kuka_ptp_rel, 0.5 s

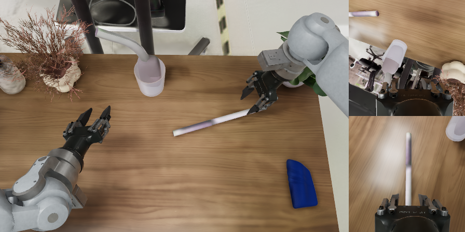R joints -2 53 -44 70 1 -8 -79, 521 -166 72, -10 32 -94, 95 30 0, 46. L joints 155 14 -68 -133 84 33 41, 452 217 178, 85 -19 -48, 1 94 -35, 51. Camera 93 27 996, 39 1 -92, 2 -100 0

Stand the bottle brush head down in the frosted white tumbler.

R: PTP_REL {A1 0.06, A2 1.68, A3 -5.13, A4 -1.98, A5 2.15, A6 0.53, A7 4.89}
R: GRIP(44.8)
L: GRIP(51.8)
